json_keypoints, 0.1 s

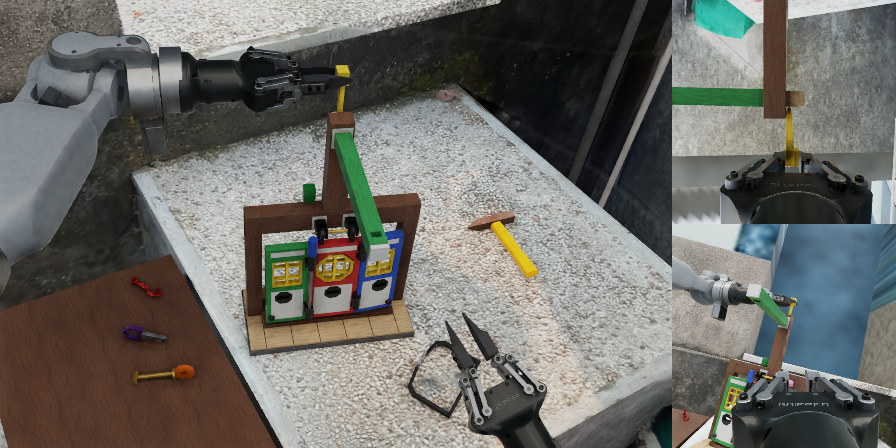R 495 -215 230, 88 40 27, 34 -91 24, 20. L 730 -85 406, 12 -99 -1, 99 12 1, 15. Camera 2 3 869, 71 -10 -69, -7 -100 7
{"right": {"points": [390.0, -263.2, 197.6, 488.4, -197.3, 225.3, 501.8, -233.2, 234.8]}, "left": {"points": [715.8, 33.7, 407.5, 747.4, -83.4, 406.1, 712.3, -87.5, 405.7]}}

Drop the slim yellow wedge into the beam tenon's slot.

{"right": {"points": [389.8, -262.9, 197.6, 488.2, -197.0, 225.3, 501.7, -233.2, 234.8]}, "left": {"points": [716.6, 34.7, 402.2, 740.8, -83.2, 401.0, 720.9, -85.6, 400.8]}}
